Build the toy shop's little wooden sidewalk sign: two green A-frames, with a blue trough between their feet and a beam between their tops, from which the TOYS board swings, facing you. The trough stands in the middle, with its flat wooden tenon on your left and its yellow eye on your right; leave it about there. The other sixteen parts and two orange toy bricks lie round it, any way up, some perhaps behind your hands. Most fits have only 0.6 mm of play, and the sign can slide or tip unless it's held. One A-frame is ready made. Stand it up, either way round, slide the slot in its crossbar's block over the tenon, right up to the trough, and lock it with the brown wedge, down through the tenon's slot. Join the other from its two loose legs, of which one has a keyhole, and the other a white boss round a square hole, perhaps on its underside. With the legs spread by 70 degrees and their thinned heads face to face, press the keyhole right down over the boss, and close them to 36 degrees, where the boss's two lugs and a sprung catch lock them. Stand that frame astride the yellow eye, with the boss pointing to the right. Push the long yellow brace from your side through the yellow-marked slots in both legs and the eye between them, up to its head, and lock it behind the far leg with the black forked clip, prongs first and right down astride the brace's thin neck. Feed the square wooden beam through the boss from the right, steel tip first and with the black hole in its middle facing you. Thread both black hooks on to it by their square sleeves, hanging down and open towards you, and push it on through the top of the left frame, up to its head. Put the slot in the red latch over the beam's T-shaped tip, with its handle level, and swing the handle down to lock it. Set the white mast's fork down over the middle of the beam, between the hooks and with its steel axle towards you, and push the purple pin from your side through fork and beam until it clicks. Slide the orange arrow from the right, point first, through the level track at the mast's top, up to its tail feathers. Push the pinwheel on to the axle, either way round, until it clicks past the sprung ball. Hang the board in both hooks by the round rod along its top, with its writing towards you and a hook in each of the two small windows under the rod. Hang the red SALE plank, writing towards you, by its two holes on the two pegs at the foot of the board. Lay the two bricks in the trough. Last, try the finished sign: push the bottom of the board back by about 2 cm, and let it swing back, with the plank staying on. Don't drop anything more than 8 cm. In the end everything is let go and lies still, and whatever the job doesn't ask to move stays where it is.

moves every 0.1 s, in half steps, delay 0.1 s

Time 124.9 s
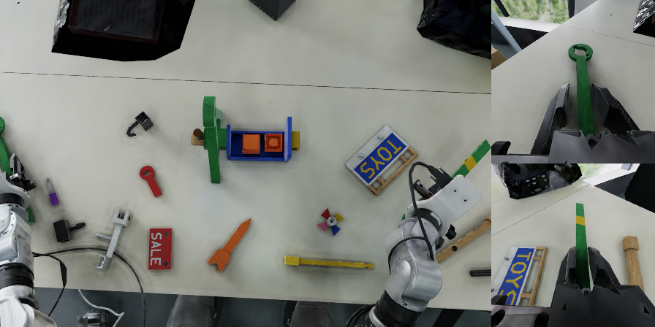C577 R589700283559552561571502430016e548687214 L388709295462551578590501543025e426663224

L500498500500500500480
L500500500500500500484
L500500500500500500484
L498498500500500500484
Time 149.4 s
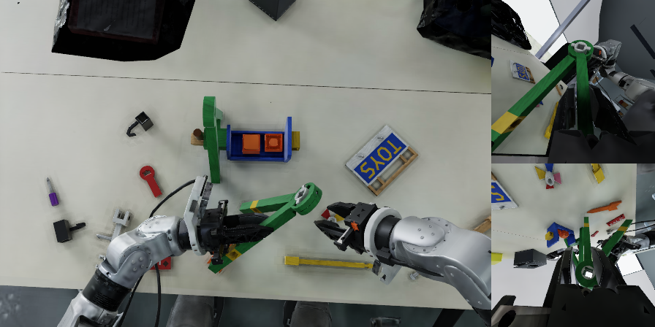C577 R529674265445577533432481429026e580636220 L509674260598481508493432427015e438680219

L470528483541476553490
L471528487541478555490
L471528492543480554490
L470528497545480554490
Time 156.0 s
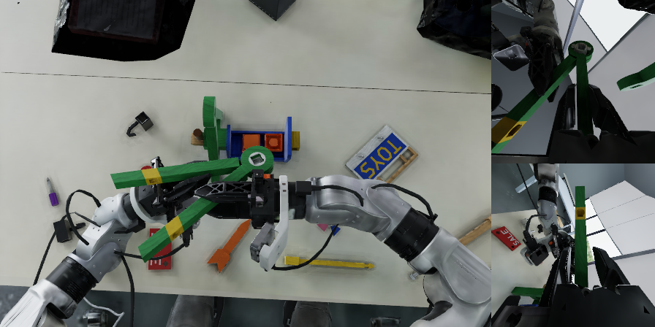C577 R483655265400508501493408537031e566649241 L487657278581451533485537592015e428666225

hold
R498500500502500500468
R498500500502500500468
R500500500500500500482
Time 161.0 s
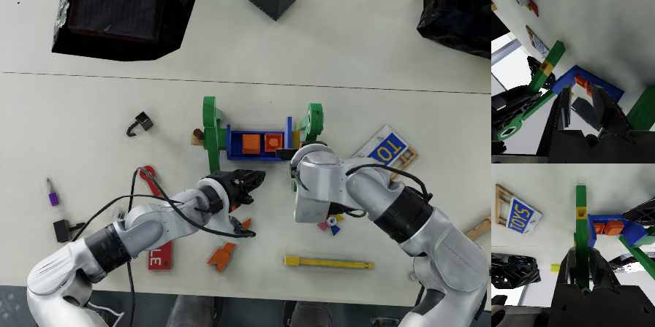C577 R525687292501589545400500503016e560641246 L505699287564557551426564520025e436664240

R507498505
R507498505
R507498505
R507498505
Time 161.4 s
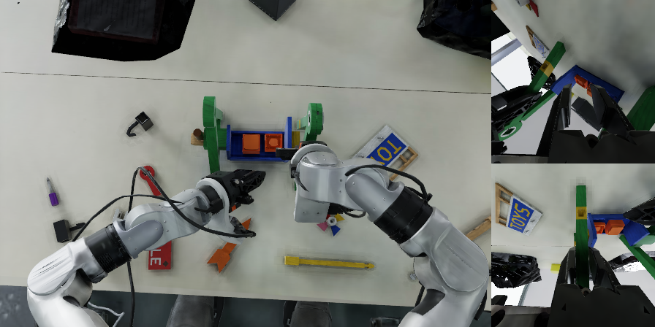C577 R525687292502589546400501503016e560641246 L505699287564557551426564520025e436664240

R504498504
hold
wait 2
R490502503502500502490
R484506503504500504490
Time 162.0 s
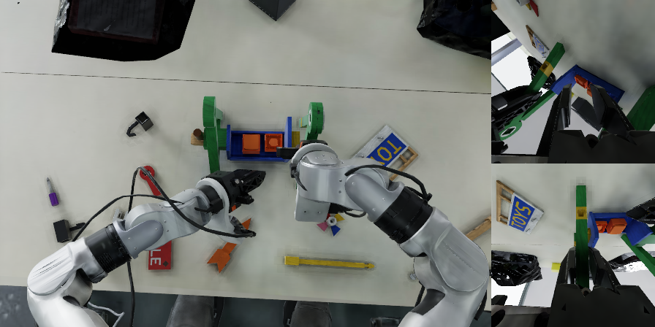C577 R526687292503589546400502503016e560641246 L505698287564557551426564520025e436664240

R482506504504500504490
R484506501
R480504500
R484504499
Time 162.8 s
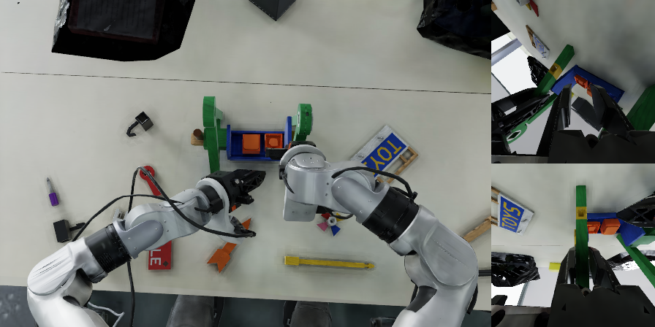C577 R521688293502587549400500504016e558643247 L505698287564557551426564520025e436664240

R500508498
R500508498
R500506498
R500506498
R500506498
R500506498
R500504500
R500502502
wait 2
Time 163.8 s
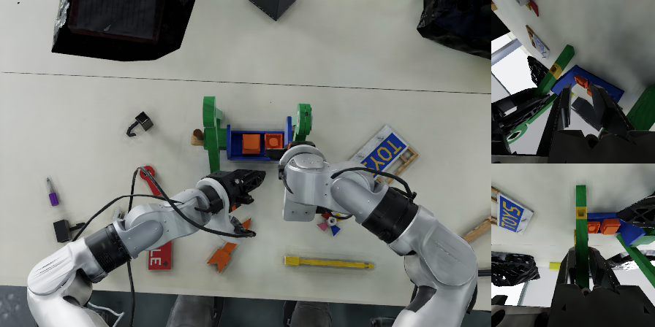C577 R521688293502587549400500503016e558643247 L505698287564557551426564520025e436664240

hold
hold
R498500500500500500524
R498500500500500500524
R498500498500500500519
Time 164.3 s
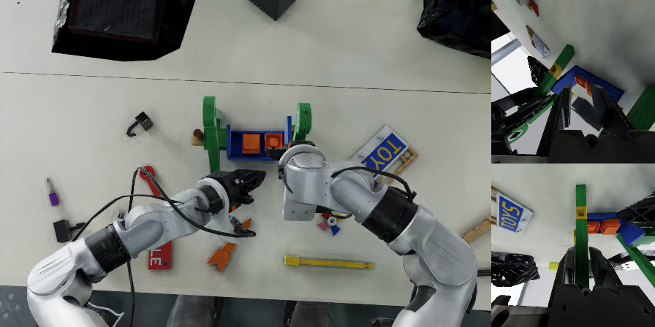C577 R521689293502587549400500503028e558643247 L505698287564557551426564520025e436664240

hold
hold
hold
hold
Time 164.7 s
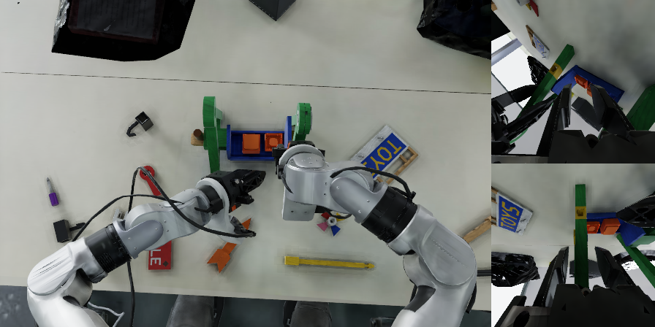C577 R521689293502587549400500504038e558643247 L505698287564557551426564520025e435663239

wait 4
R500490482 L473490462490502497500
R501482462 L443478423479504494500
R497474446 L424470392474512496500
R491474441 L434462385476520500500
R495478438493504509493 L438462383479530510500
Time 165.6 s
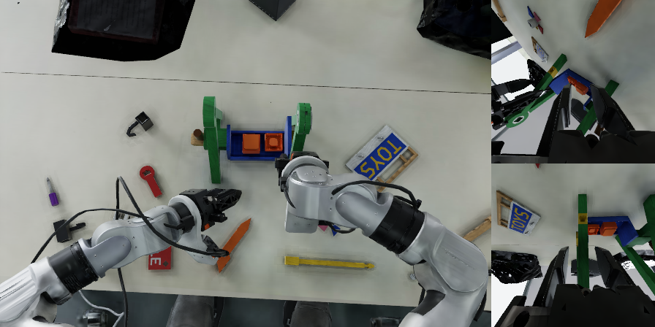C577 R522686287503587549400501504038e561643245 L493696276564563544426565515025e427655231

R500482436485508515493e530480477 L437468379477536518500
R504488433475518530500e537478469 L466480415483526512500
R506498431465526539500 L490494453488514503500
R496508432458532546500 L504502482492504497500
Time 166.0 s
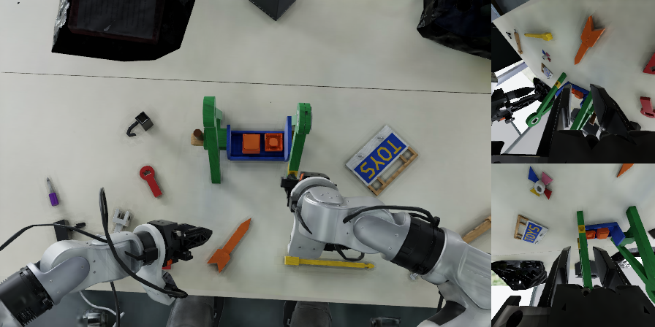C577 R523682277497591541401491513032e567640241 L484690260564572528423560522025e421638223

R487504441460534548500 L497506490494500499500
R478502454464536549500 L495506494494498501500
R475504462466538549500 L494506497
R468506475466542547500 L494506499
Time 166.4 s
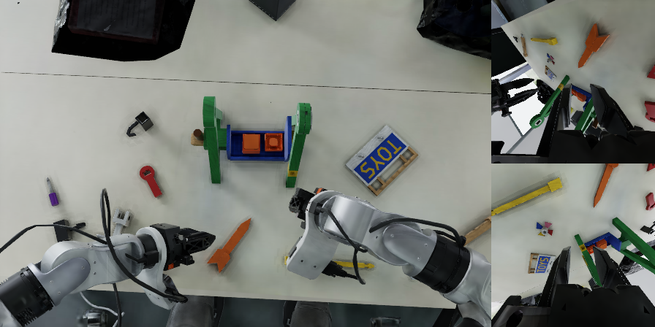C577 R522684267478595522412471538032e572642235 L484690259565571526424562522025e421637223

R464506483468544547500 L496506498
R463504493470548545500 L498504498
R466504497469550541500
R466502505471552537500
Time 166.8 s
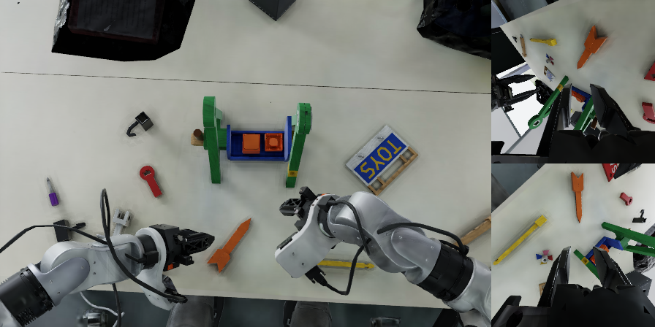C577 R516685264458590513436460566032e574645232 L484690258565572525424561521025e421637223

R468502505471554535500
R474502502468556527500
R478502498466558523500
R485508485461558511500
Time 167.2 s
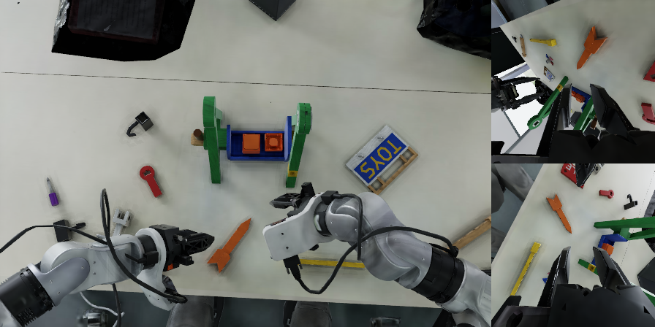C577 R510684265445583514469465588032e573649233 L484691258565572525424561521025e421637222

R492514473458556502500
R506530453456550482500
R519540442457544468500
R539552438463532449500
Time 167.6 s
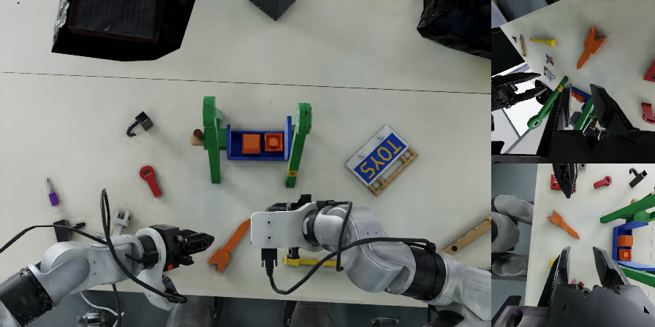C577 R507687260450586510499488599032e568651238 L484691258565572525424561521025e421637222

R553558439471522438500
R561556442476508436500
R559552439477498440500
R543536458484496455500
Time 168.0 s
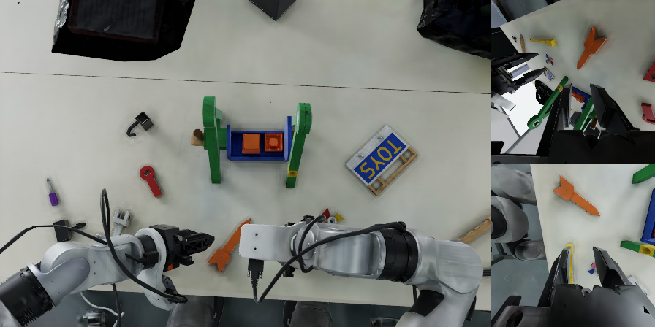C577 R514694253481598504508498600032e560646246 L484691258565572525424561521025e421638223

R532526471489498471500
R519516484493502485500
R509508491495502494500e498484502
R502504496e498486500
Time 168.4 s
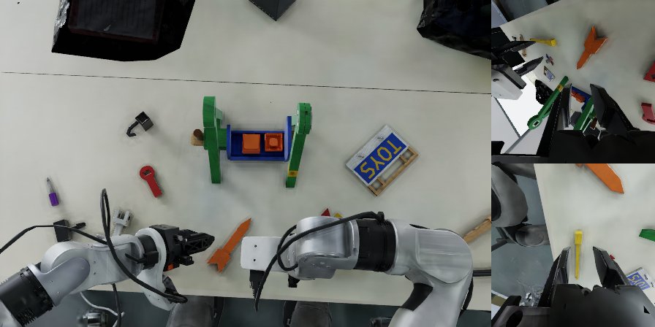C577 R518698249498600499506501600032e556642248 L484691258565572525424561521025e421638223

R502504496
R500506496
R500504498
hold
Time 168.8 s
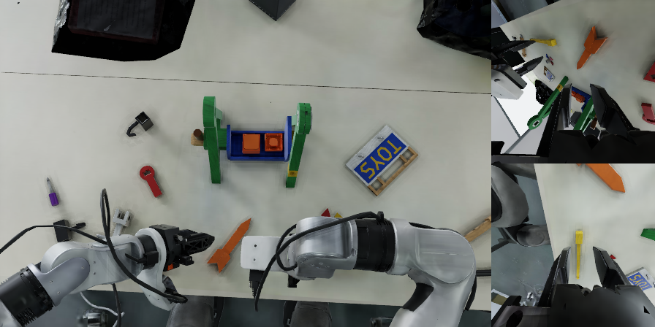C577 R518698248498600498507502600032e556640248 L484691258565572525424561521025e421638223

hold
hold
hold
hold
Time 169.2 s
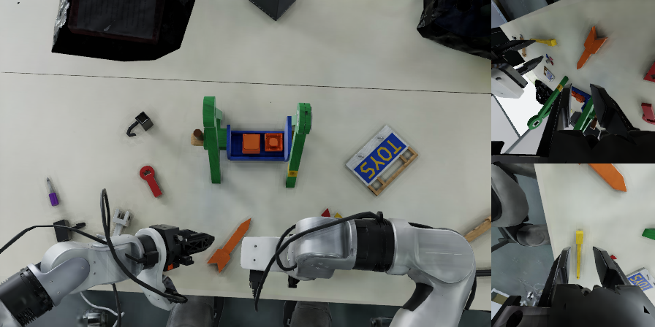C577 R518698248498600498507502600032e556641248 L484691258565572525424561521025e421638223

R502514498
R502530498498500498500
R502538498
R500534502e494502503
R500528504e496490502
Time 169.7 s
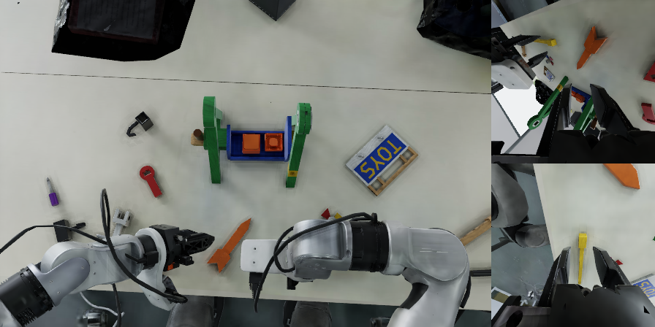C577 R518703247499600496506504600032e555644248 L484691258565572525424561521025e421638223

R500518502
R502516500
R500514502
R500516502e494492503
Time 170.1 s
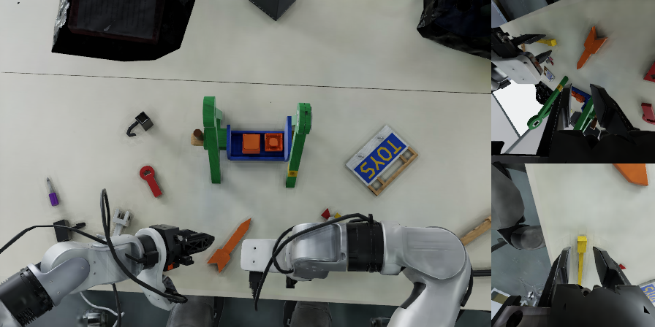C577 R519707248499600497507503600032e555642248 L484691258565572525424561521025e421638223

R500518500e494490503
R502518500
R502514498
R500506500
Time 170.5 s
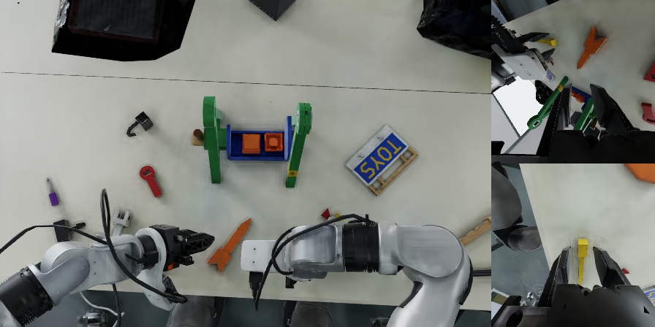C577 R519709247499600497506503600032e554642249 L484691258565572525424561521025e421638223

hold
hold
hold
R500502502500500500468
R500502500500500500468
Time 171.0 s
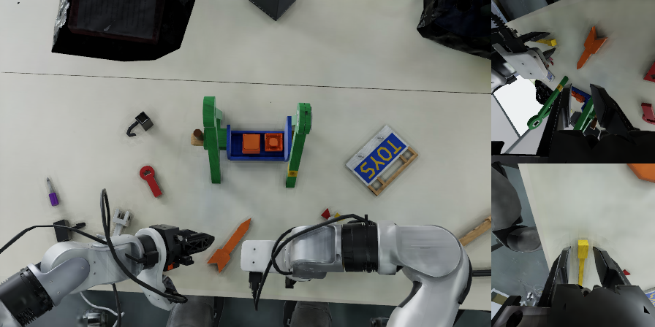C577 R519710247499600497506503600025e554642249 L484691258565572525424561521025e421638223

R500500500500500500482
R500500500500500500487
R500500500500500500487
R500500500500500500487
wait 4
R500472500 L500478550505488508507
R500444500 L501456598510474517507
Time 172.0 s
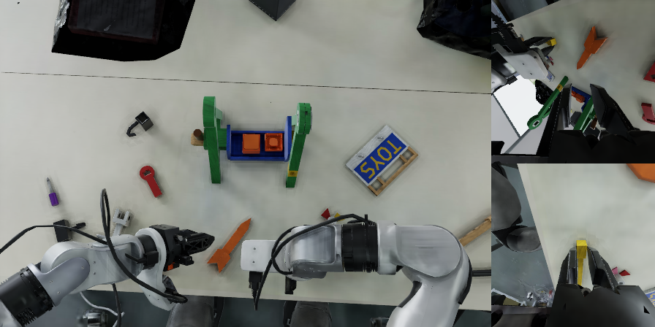C577 R519710248499600497506503600013e555641248 L484690259564572526423561520027e422639224

R495414507504504518490 L511440628509470531505
R487404507503506534490 L511444628502470546500
R479398512509498551490 L509444602501476558500
R469394517517484559490 L495444579500478568500
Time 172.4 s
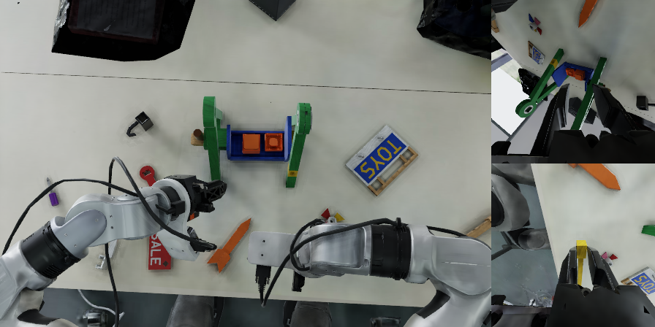C577 R519696249487599498511503599013e561634244 L488680280545580540411544513032e429645238

R474422518524464550490 L483452560506480570500
R477452516527446538490 L479458554510480567500
R483496510524434518490 L479478534508484545500
R493522507522430504490 L486486519504490522500e519464508
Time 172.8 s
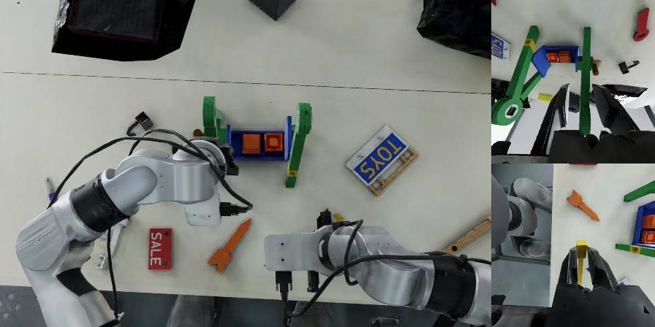C577 R516684251460592502493494600013e573632233 L488672291508589545400506505032e443640252

R501532492517428492490 L489492509503494506500e498466496
R509528487517430488490 L498492504
R514514481517432484490 L502496502
R518508478514432481490 L504490504
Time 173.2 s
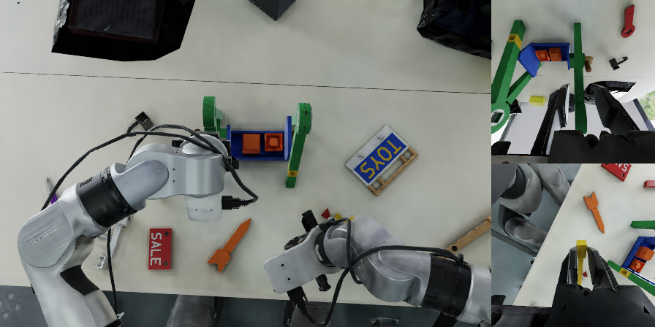C577 R516689249463593494452486587013e574634232 L486672292499589546400499501032e445636253

R522500480516434477490 L502488504e497472494
R525496484516436475490 L502490504e497466492
R525502492518436472490
R522508494518436472490e489508517 L500510496
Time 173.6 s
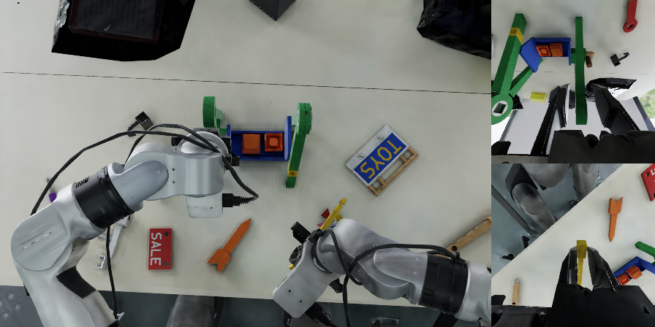C577 R520689245478597491421488561013e573633234 L486670293500588548400499501032e445633252

R514522501518436474490e480516528
R505530510518438476490
R493538511516440480490 Le499474494
R489544507515444483490 L500496502e501472494
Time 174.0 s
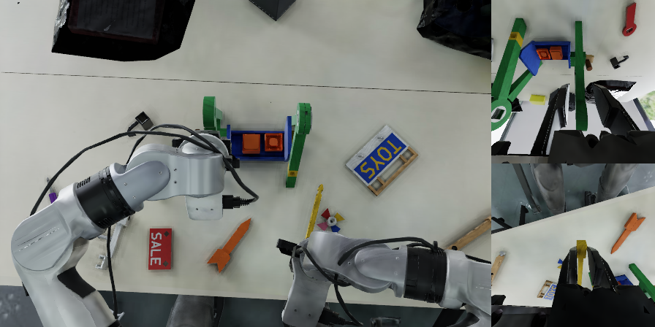C577 R522693244495600495403496525013e569635238 L487671293500588547400500502032e445632252

R493534507511462487490 L496502500
R498524504507476491490 L498508498
R502510504504492496490
R502504502
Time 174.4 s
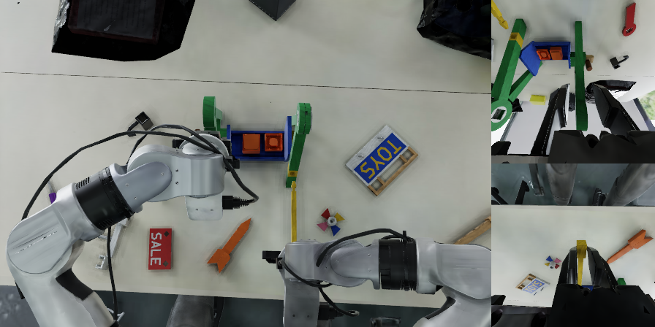C577 R521699245502600500400502502013e564638243 L486671292500589546400499502032e445630252

hold
L500496502
hold
hold
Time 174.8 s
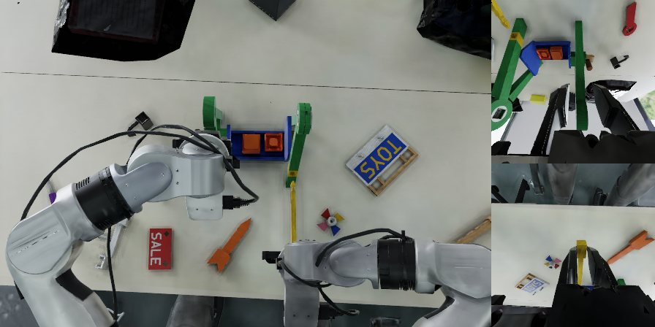C577 R521699245502600501400502502013e564638243 L487671292500588547400499502032e445629252

hold
hold
L499512508
L499524514
L500534518
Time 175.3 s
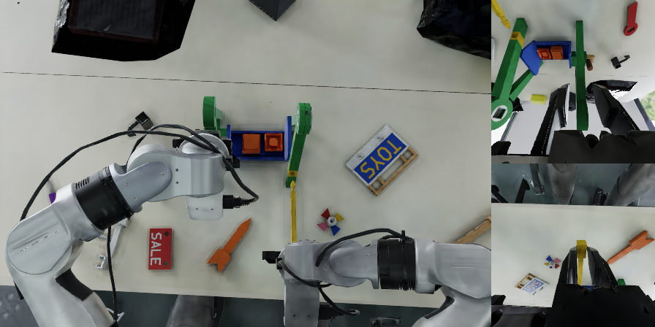C577 R521699245502600501400502502013e564638243 L487672293501588547400500502032e445629252

L499534516
L499528514
L499518510
L499516506
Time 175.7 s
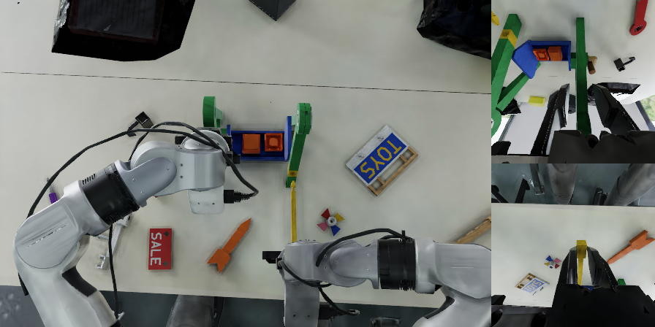C577 R521699245502600501400502502013e564638243 L487677295501589547400500501032e446632253

L499516506
L501518508
L501518508
L501520508
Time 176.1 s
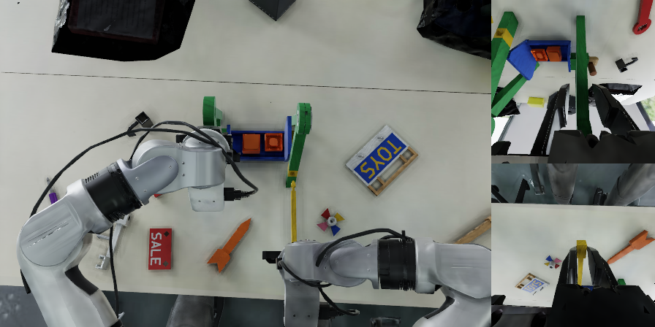C577 R521699245502600501400502502013e564638243 L487679297501588547400500501032e447633253

L499514506
L500510502
L500506500
L500504500
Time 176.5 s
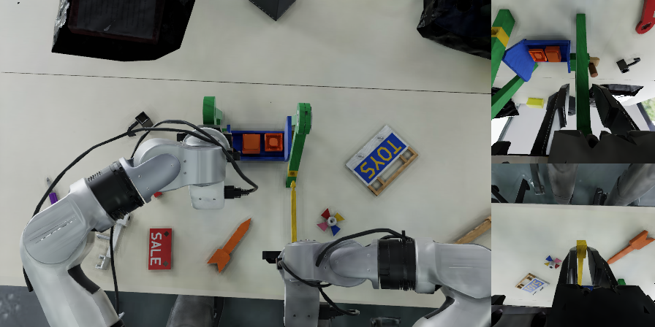C577 R521699245502600501400502502013e564638243 L487680297501588547400500501032e447633254

L500504500
L500504500
hold
hold
hold
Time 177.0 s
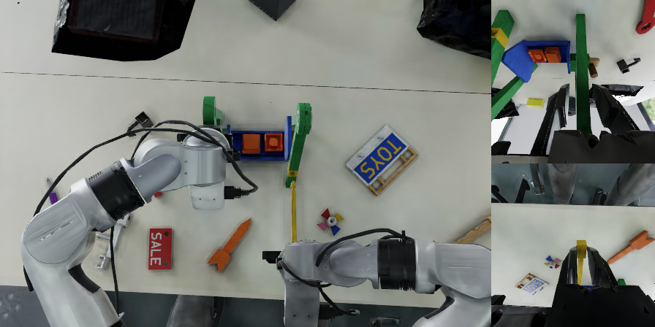C577 R521699245502600501400502502013e564638243 L487681297500588547400500502032e447634254

L500500500500500500467
L500500500500500500467
L500500500500500500480
L500500500500500500484
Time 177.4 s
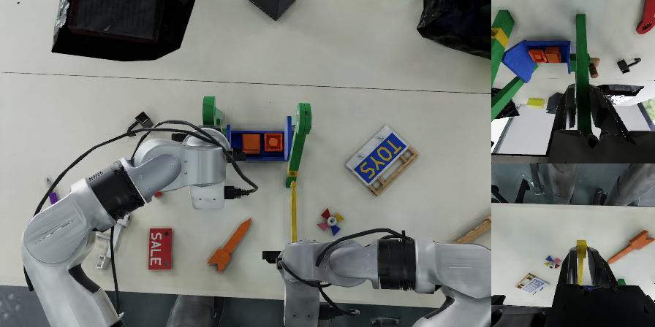C577 R521699245502600501400502502013e564638243 L487681297501589547400500502015e447634254

L500500500500500500484
L500500500500500500484
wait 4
R500500504
R501502506504500500490
R501502508
R499500508
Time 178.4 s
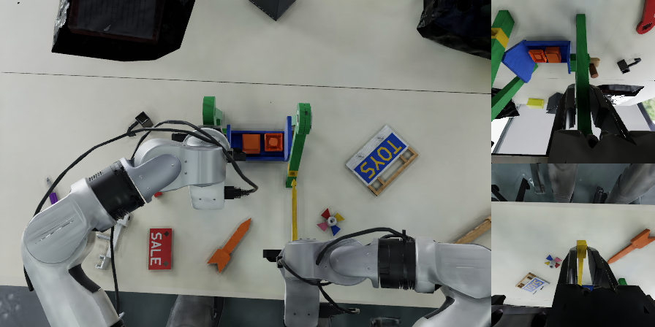C577 R521699246502600502400502502013e564638243 L487681297501589547400500502015e447634254

R499500508
R499500510
R497498512
R497498514
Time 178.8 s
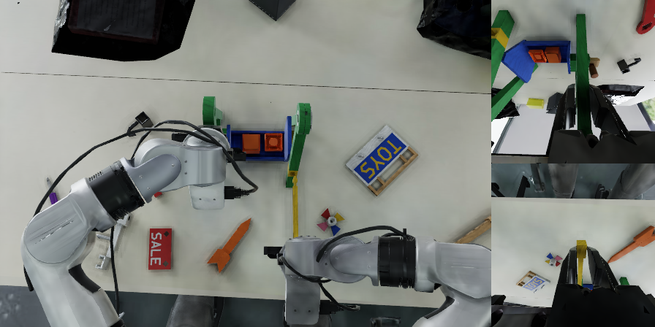C577 R522700248503600503400503502013e564638243 L487681297501588547400500502015e447634254

R497498512
R497498512
R495498516
R495498512
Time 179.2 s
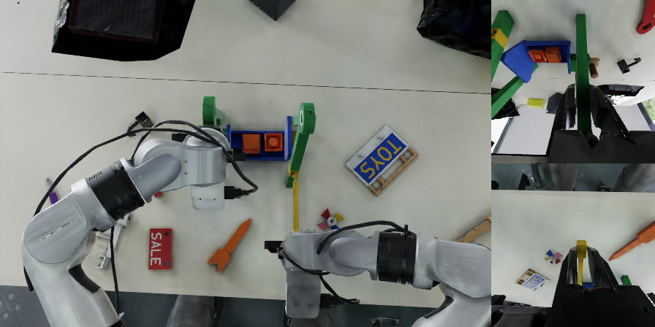C577 R522700250503600503400503502013e564638243 L487681297501588547400500502015e447634254

R495496507
R494496503
R494496503
R494496503
